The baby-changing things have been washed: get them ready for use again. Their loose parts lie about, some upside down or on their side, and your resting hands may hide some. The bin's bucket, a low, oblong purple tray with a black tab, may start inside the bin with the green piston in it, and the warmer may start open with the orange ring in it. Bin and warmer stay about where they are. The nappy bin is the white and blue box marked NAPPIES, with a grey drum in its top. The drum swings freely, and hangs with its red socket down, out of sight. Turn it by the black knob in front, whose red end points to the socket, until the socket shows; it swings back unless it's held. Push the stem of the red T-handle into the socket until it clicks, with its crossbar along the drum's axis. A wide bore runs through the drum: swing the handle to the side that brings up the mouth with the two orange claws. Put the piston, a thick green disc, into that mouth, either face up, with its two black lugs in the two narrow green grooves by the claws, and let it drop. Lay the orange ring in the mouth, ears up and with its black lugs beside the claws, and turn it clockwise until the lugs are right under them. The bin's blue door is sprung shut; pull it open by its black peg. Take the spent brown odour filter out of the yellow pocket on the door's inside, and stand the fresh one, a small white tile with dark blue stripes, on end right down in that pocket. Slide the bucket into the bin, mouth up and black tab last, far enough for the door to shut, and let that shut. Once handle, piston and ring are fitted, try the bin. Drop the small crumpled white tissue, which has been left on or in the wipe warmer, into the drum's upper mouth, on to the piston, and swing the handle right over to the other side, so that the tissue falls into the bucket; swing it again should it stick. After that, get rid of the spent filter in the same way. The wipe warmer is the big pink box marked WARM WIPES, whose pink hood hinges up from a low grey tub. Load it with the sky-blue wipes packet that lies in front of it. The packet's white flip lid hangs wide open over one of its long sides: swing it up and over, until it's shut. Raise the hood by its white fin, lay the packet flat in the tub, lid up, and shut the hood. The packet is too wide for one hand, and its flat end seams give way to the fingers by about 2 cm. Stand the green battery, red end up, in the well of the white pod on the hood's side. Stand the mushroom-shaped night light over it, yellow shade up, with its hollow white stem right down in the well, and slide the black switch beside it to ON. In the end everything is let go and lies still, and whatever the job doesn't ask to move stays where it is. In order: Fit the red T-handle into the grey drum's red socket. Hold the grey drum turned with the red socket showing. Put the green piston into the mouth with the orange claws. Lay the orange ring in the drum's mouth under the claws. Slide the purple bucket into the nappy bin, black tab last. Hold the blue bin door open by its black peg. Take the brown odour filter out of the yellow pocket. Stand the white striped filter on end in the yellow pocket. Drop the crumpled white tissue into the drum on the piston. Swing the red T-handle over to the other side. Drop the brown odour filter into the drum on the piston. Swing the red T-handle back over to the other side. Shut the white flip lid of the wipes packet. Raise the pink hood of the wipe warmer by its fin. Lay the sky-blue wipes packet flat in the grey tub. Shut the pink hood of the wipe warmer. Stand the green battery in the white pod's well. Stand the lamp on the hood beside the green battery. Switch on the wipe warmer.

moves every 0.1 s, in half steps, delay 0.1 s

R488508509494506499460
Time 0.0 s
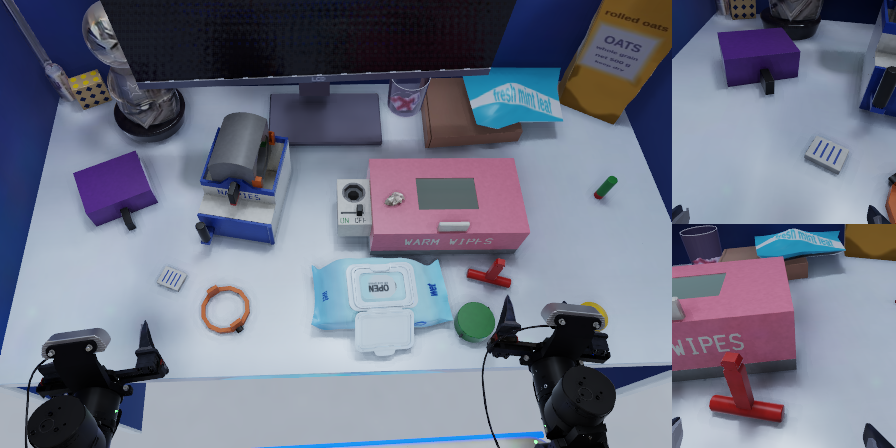C562 R582691317505526596599510492088 L424691306490532594599492513088

R478518519487510497460
R477510526487516497468
R480498529494520499487
R490490521500516502500
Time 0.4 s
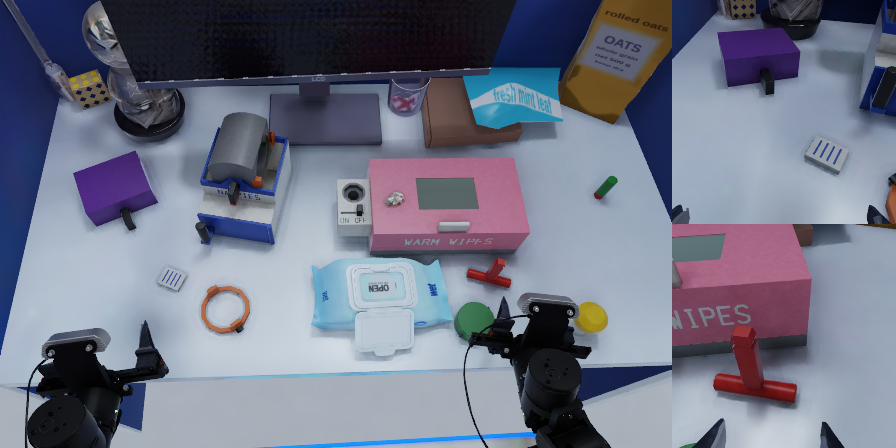C562 R577697319510538592599505487045 L424691306490532594599492513088

R491494516500514502500
R487498517496514501500
R486502518494512499500
R494496512500510500500
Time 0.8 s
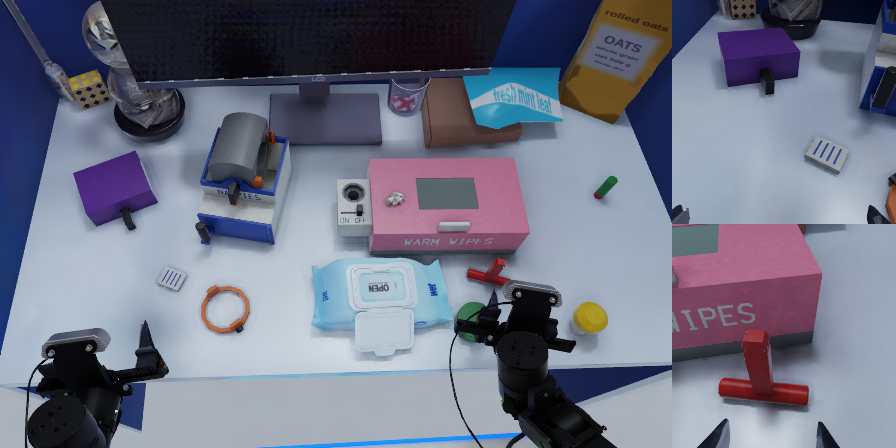C562 R574699322517542589598503480043 L424691306490532594599492513088

R496496509500508500500
R494498510498508500500
R492500510498508500500
R494502510496508499500
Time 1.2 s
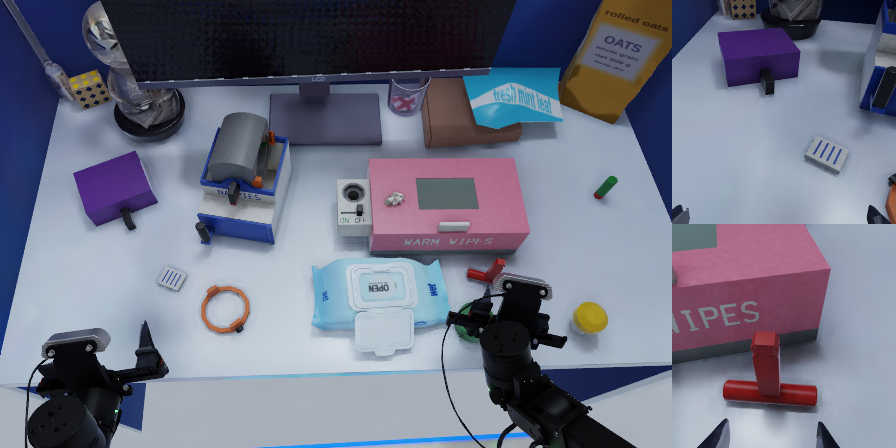C562 R572700324520545587597502477043 L424691306490532594599492513088

R494502510496510499500
R495500507498508498500
R500500502500506498500
R504496501
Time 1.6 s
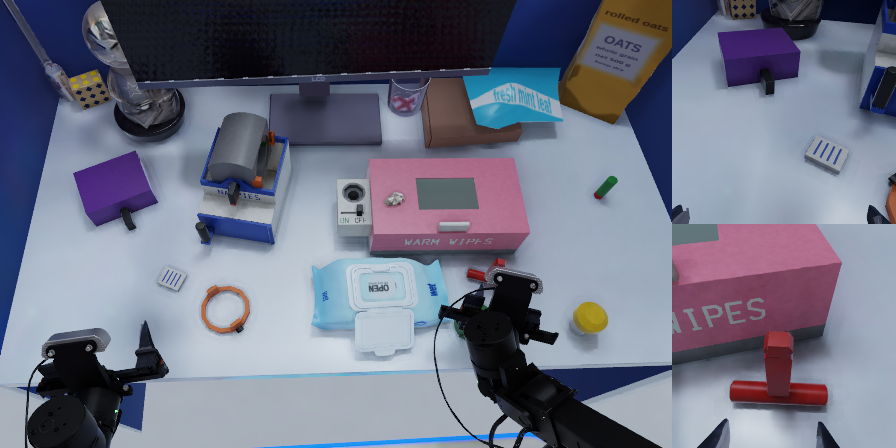C562 R570701325523548585596501474043 L424691306490532594599492513088

R504496501
R504496501
R504496501
R502496502
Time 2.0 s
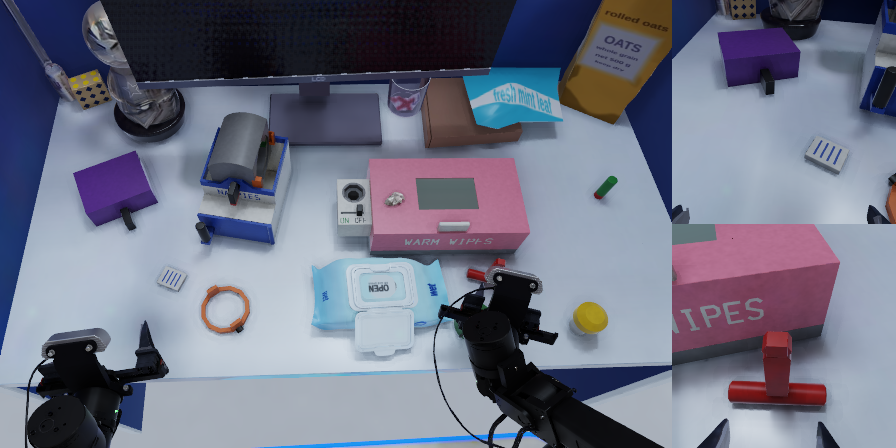C562 R571700325524547585596500473043 L424691306490532594599492513088

hold
hold
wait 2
R506508517
R509516531
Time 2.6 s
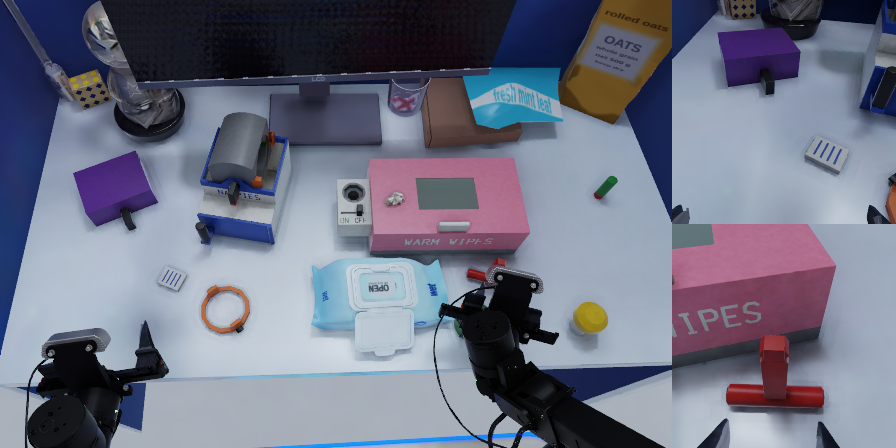C562 R571700325525547585596500472043 L424691306490532594599492513088

R506512534
R501506531
R500506527
R499506523
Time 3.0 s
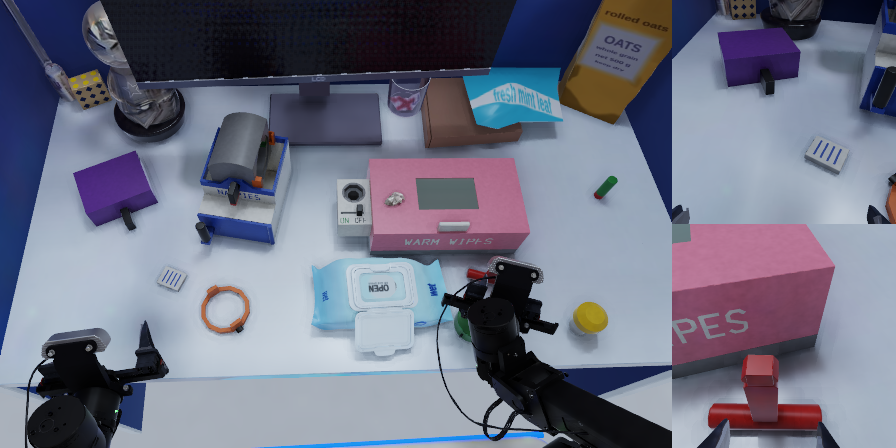C562 R574704330526548584596500470043 L424691306490532594599492513088

R498504519
R498502517
R498502517
R498502517
